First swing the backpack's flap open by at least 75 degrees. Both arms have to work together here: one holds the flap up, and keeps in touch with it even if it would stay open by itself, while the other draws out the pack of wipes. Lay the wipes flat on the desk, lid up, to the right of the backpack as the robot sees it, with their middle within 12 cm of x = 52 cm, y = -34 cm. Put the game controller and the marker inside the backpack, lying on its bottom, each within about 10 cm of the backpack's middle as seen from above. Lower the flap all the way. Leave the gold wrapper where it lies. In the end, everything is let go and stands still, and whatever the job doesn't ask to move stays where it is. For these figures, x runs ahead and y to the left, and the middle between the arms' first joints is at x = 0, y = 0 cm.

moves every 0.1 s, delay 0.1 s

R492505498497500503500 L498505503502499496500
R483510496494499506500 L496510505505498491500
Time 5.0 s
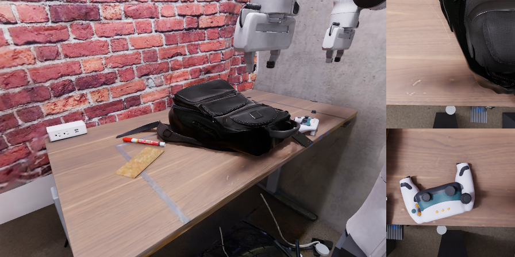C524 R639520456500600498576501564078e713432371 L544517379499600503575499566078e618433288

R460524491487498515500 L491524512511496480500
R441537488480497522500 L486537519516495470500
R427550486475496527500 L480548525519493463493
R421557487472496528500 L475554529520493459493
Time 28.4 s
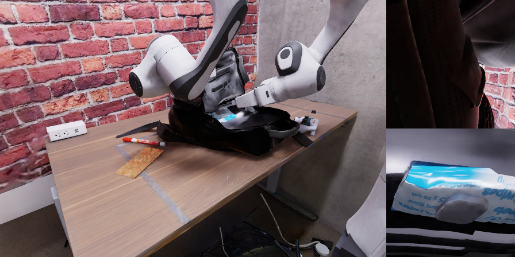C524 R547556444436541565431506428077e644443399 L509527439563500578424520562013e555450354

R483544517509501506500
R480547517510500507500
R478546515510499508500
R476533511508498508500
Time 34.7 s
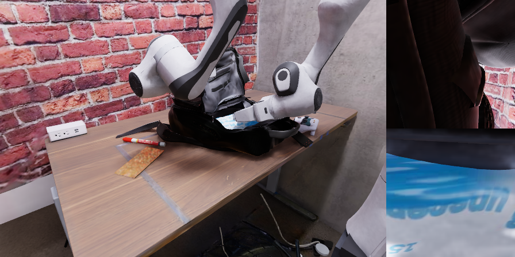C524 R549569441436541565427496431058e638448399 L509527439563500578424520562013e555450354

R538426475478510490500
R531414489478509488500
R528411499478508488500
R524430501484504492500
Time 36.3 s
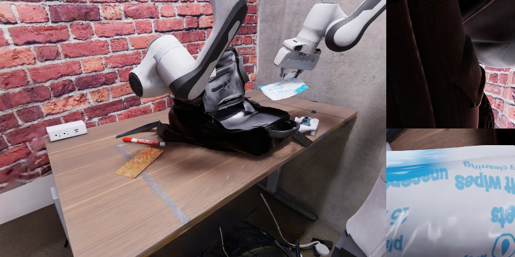C524 R607538479480594526406489468058e693428408 L509527439563500578424520562013e555450354

R538499561490501511500
R529501560492501511500
R517500545494500508500
R506503530496499506500
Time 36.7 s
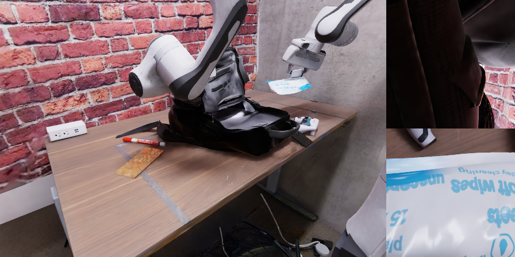C524 R625539502471594517406476475058e695429414 L509527439563500578424520562013e555450354

R499510519497499504500
R497516511496499503500e504508525
R505531519495500504500e525518547
R506553516494500505500
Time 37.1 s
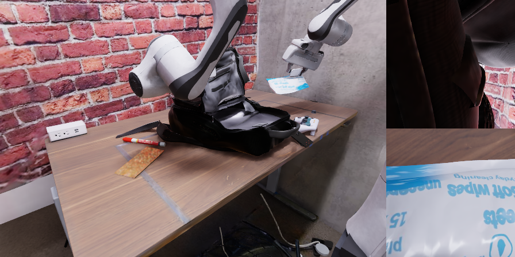C524 R628540511470594517407475475058e692430419 L509527439563500578424520562013e555450354

R504575511493500506500
R497585500492500507500
R491586492492500507500
R487572489493500506500
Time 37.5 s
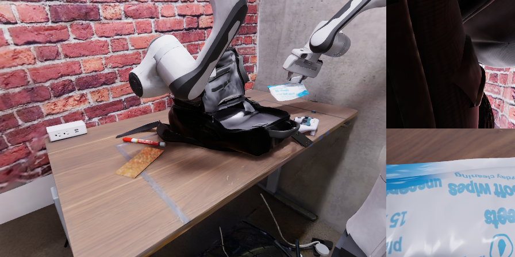C524 R633553517470594518406475475058e697436433 L509527439563500578424520562013e555450354

R486559490494500505500
R487548491495500503500
R489544491496500502500
R490541490496500502500e499524529
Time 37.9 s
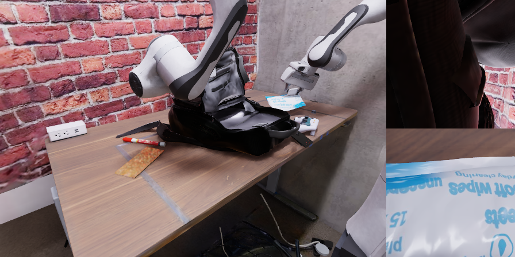C524 R632567518467593515407471476058e698443444 L509527439563500578424520562013e555450354

R491539489496500502500e499523527
R492533488496500502500
R492528488496500502500
R492523487496500502500
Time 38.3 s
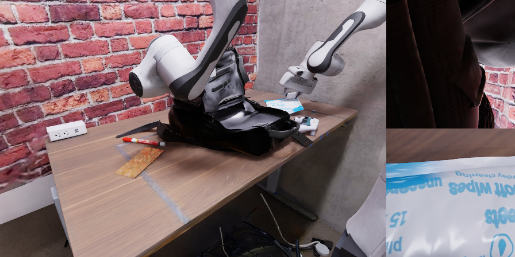C524 R632572518467593515407471475058e697447448 L509527439563500578424520562013e555450354

R492520486496500501500
R492519486496500501500
R492519485496500501500
R493518486496500501500
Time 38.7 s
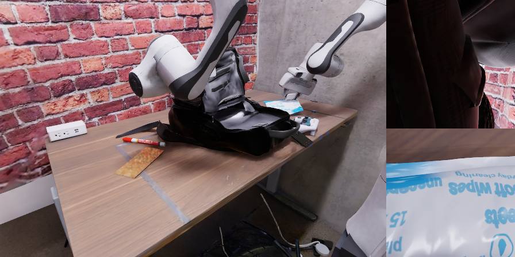C524 R631573518467593515408471475058e697448450 L509527439563500578424520562013e555450354

R496513490
R499507494
R502502498
R502498500
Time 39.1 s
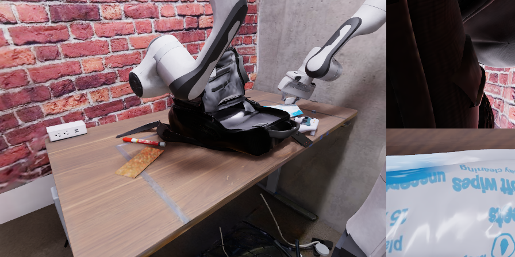C524 R629578515466593511408469476058e697450452 L509527439563500578424520562013e555450354

R502497500
R501497500
R501497500
R501497500
R501497500
R501497500
R501497499
R501498499
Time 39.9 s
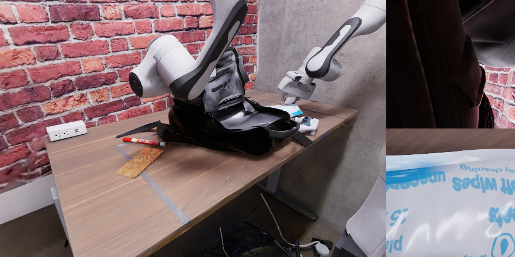C524 R630578515466593512408469476058e697450452 L509527439563500578424520562013e555450354

R501499498
R501500497
R501501497
R501501497
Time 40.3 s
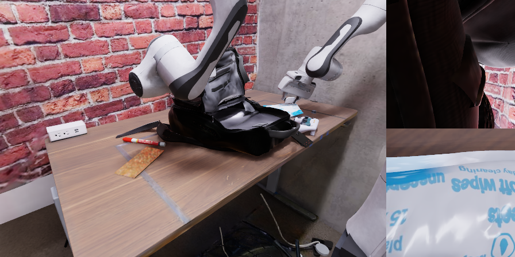C524 R630577515466593512408469476058e697450452 L509527439563500578424520562013e555450354

R500500498
hold
hold
hold
R500500500500500500514 L500501500500500500505
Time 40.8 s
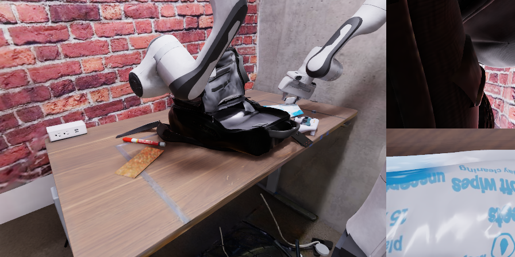C524 R630577515466593512408469476058e697450451 L509527439563500578424520562013e555450354

R500500500500500500508
R500500500500500500505
hold
R501503499
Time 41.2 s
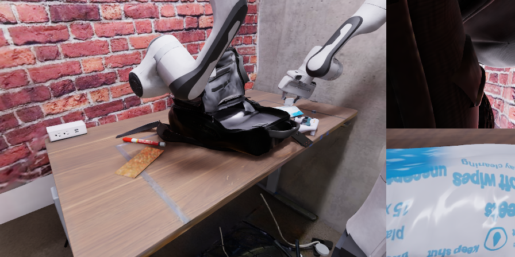C524 R630576515466593513408470476063e697449451 L509527439563500578424520562012e555450354

R501504499
R501503499
R500503500
R500502503501503495500
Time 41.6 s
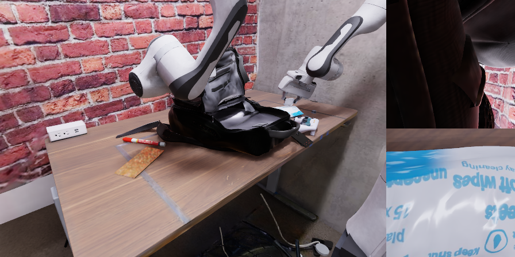C524 R630577515466593512408470476064e696449451 L509527439563500578424520562012e555450354

R499501506502506489500
R498499511504510480500 L499501502499500499500
R494493515505513473500 L497502503498501498500
R492488516506511475500 L496502505497501497500
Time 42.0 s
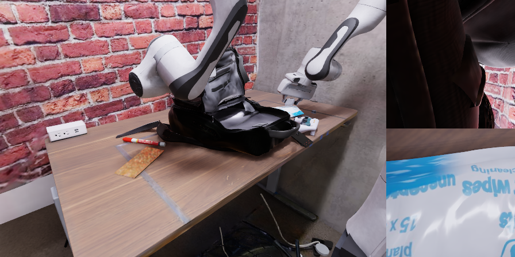C524 R631579515477596514404480482064e689448449 L509527439563500578424520562012e555451354

R495487517506511478500 L496503506496501496500
R501491517505508485495 L497502505497501497500
R502495515504505492495 L498502503
R500498511502502497490 L499501502
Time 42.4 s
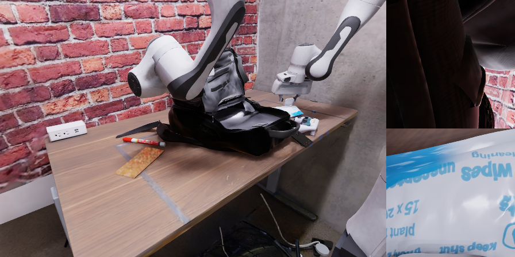C524 R630577517498598519400500490059e680446446 L508528440563500577425524562012e554451354

R499500508501501498490 L499501502
R497500506501500499490
R496500506501500499490
R496500505501500499490
